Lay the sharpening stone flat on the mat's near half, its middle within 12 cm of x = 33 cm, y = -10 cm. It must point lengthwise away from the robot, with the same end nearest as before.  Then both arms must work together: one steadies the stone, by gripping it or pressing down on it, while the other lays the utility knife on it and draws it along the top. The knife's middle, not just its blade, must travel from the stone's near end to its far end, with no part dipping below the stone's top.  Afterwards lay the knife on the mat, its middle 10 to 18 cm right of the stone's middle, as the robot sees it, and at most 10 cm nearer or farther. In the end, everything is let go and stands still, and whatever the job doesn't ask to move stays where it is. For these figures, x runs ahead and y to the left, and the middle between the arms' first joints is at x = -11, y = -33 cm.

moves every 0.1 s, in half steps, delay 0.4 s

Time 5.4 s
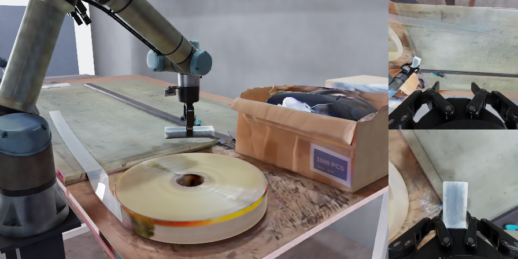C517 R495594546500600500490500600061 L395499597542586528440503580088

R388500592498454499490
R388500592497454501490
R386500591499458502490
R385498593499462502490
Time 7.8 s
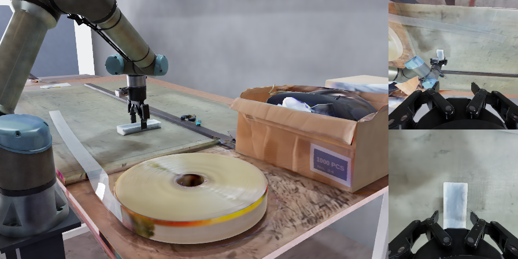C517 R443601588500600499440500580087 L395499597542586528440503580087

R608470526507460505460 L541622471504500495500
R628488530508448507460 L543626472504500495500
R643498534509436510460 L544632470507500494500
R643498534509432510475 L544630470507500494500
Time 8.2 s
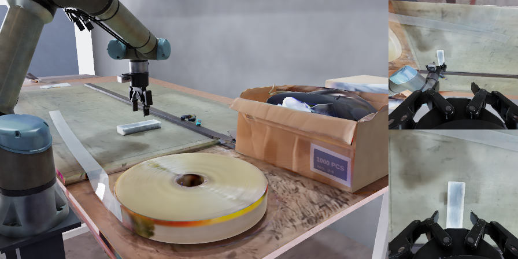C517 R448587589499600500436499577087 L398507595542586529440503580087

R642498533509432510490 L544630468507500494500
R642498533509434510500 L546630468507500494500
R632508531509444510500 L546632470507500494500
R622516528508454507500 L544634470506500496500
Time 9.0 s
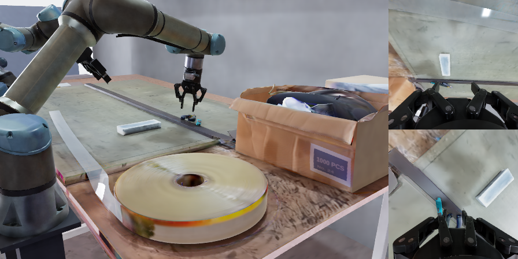C517 R499585601484599506402484509046 L416558583549580536440501580087

L527588480
L518562486
L508524495
L503512497
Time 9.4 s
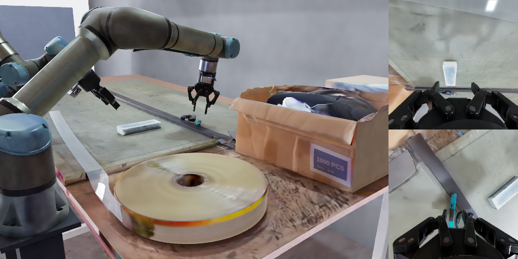C517 R507587603483598505402483501046 L423578578551577537440501580087

hold
hold
hold
R499504491500502500500 L502506501
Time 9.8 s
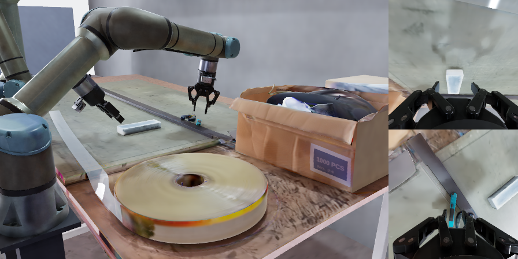C517 R507587603483598505402483501046 L426589576551577538440500580087

R499508485 L504512501
R500514468500508500500 L507526505
R502516460497510501500 L509534505
R500526461497510501500 L507540505
R497530473498506499500 L506536502
R495530485 L502534501
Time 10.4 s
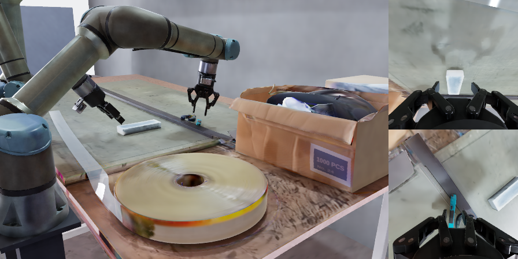C517 R507589601482598504402482502046 L427590576551577538440500580087

R495526490 L500534500
R498520495 L498528499
R497516497 L500522500
R500506500500500500460 L500510500
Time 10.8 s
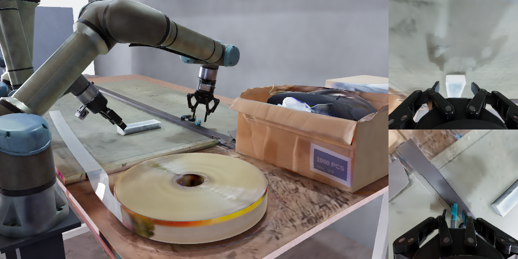C517 R506595595482598504402482507046 L428597577551577538440500580087

R501502498500500500460 L500504500
R501500498500500500460 L500500500502500501460
R500498500500500500471 L500498500502500501460
R500498500500500500481 L500498500500500500460
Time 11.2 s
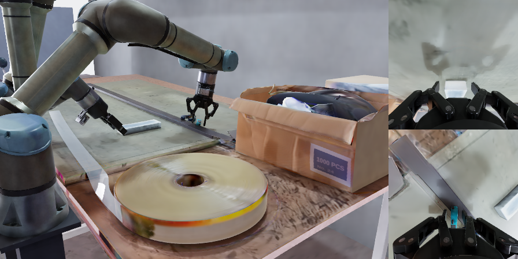C517 R505598594483598504402482507045 L428601577551577538440500580087

R500498500500500500481 L500498500501500498460
R500478500500500500481 L500500500500500500460
R500456500 L500500500500500500460
R500440500 L500500500500500500460
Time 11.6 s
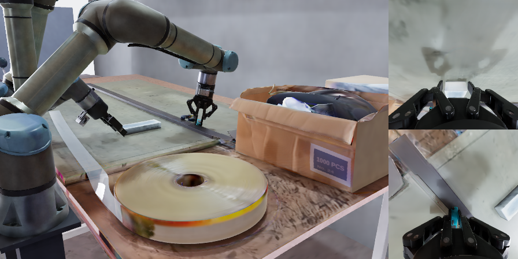C517 R505598594482598504402482507019 L428602577551577539440499580065

R502438501
R502460501
R502480501
hold
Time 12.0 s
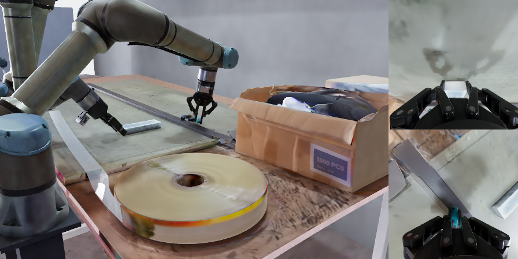C517 R505594594482598504402482507019 L428601577551577538440500580060

hold
R485494494503496499490
R470490489503494499490
R429486473504480495490
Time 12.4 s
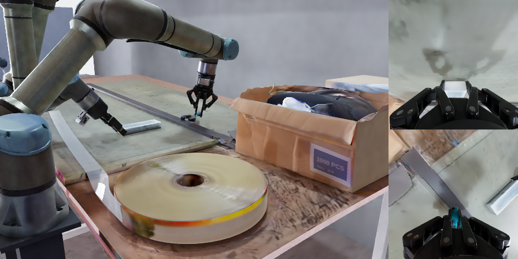C517 R505588594482598504402482507019 L428601577552576539440500580060

R399482461505468491490
R371486451509450488490
R367494449511444487490
R363502450511440487490
R364502448511440487490
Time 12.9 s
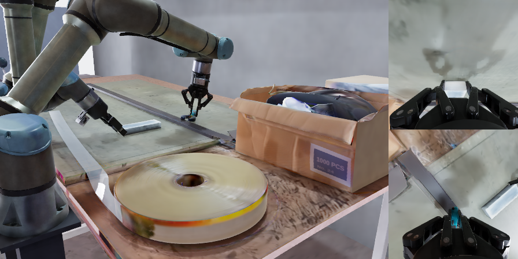C517 R497587591484599504401484500019 L428601577552576539440500580060

R364502448511446489490
R364504448510452491490
R369508450507472494490
R375510452503486497490
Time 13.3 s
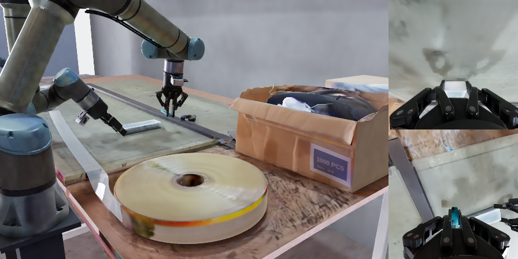C517 R473586581490599506407492464019 L428601577552576539440500580060

R409524463
R440536473
R475542486
R484538492
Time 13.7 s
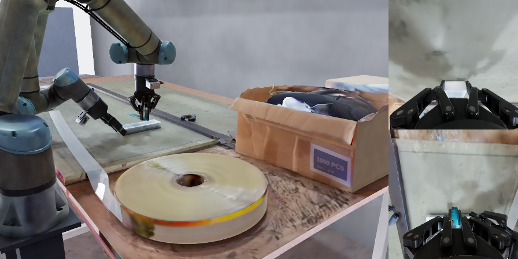C517 R448587572493599509419500441019 L428601577552576539440500580060

R494524498
R496512499
R501504498
hold
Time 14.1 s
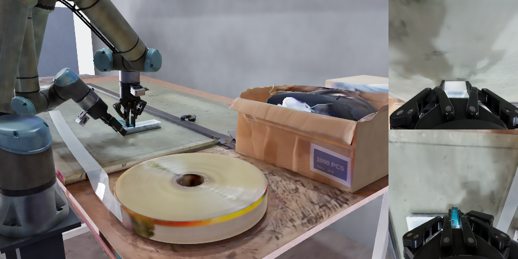C517 R438593567493599510420500441019 L428601577552576539440500580060

hold
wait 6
R500500500497500497490
R499502502495500496490
R506500507493500495490
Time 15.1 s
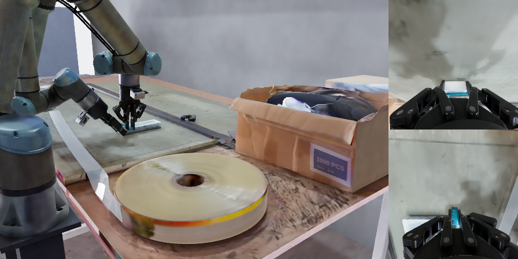C517 R437595567493599509420500441019 L428601577552576539440500580060

R513500511
R531498525497500497490
R545500534497500497490
R558498544
R560498544496500499490
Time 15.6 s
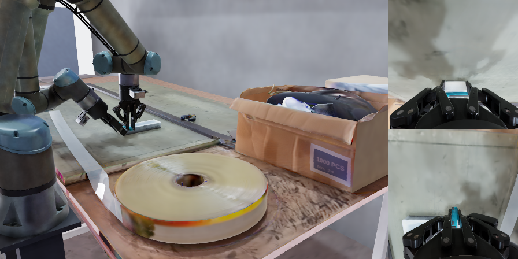C517 R438595567495600507420500441019 L428601577552576539440500580060

R561498547494500498490
R561498547495500496490
R564500546
R564498546497500497490
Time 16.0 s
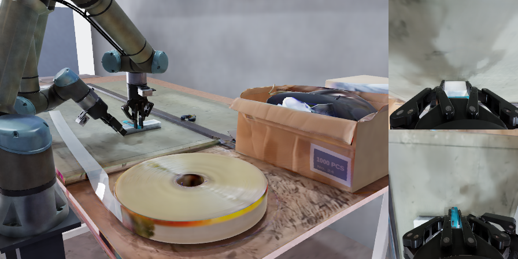C517 R448595575497600504420500441019 L428601577552576539440500580060

R560500544
R556498543495500496490
R542500531495500496490
R528498521493500495490
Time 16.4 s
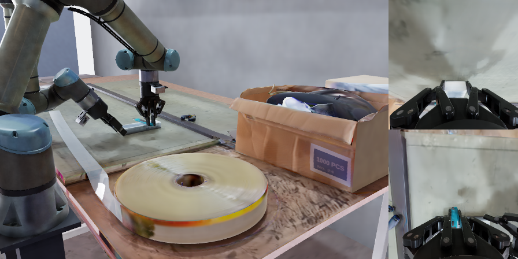C517 R458595582499600502420500441019 L428601577552576539440500580060

R512500509
R504498506
hold
hold
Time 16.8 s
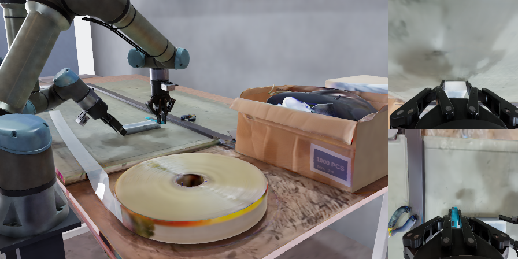C517 R467595589501600499420500441019 L428601577552576539440500580060

R504486495
R509474488
R518466464 L500500500500500500528
R524468443 L500500500500500500528
R535480408 L500500500500500500528
R542488390 L500502500500500500521
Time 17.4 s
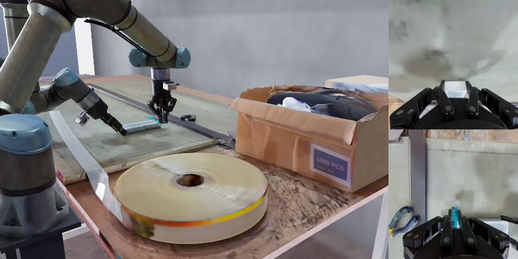C517 R468594589502600497420500441019 L428601577552576539440500580060

R545496382 L498484499497500501509
R543496388 L496466499497500503500
R532516416 L493424497493500508500
R523534440 L491400496491500514500
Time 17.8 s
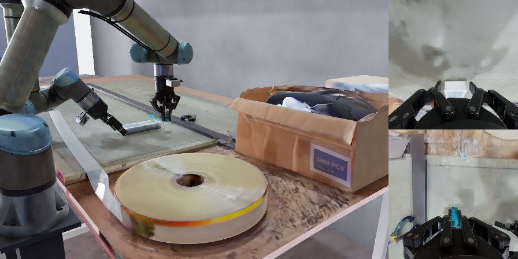C517 R473590577501600497420499441019 L428601577552576539440500580083

R510552474 L485374499487500517500
R504558489 L483374500485500516500
R500546500 L486402503489500511500
R500532500 L490432503493500506500
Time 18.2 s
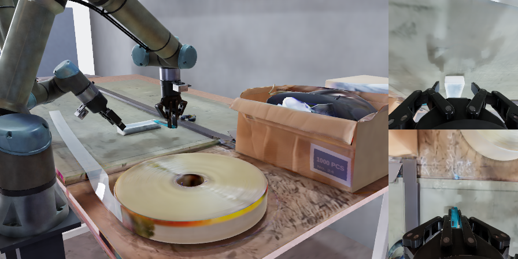C517 R480593557502600498420500441019 L426591576547580536440499580088

R500514500500500500531 L496472500
R498506499500500500531 L498486499
R499500497500500500531
R499500497500500500522
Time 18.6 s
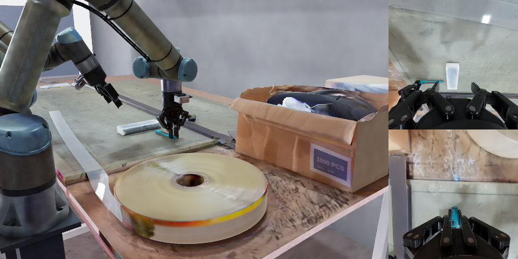C517 R481601556502600498420500441019 L424573577541586531440500580088

R500498500500500500510
hold
hold
R502480501
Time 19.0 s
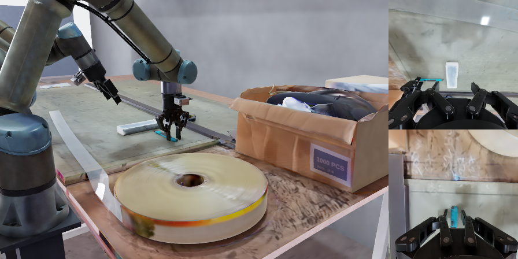C517 R481603556501600497420500441050 L424571577540587530440500580088

R502464501
R499424502
R499398504
R495374509
R491374512
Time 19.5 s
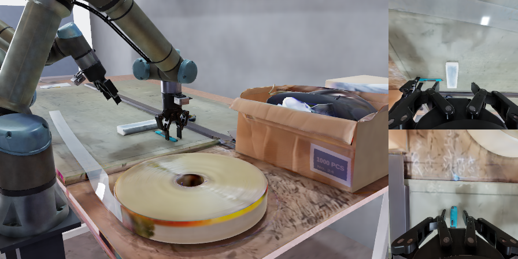C517 R481600556501600497420500441050 L424571577540587530440500580088

R492402510
R495434507
R497472503
R499486504
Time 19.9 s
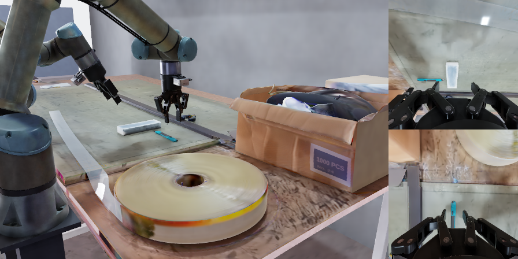C517 R480582557501600497420500441050 L424571577540587530440500580088

hold
hold
hold
hold
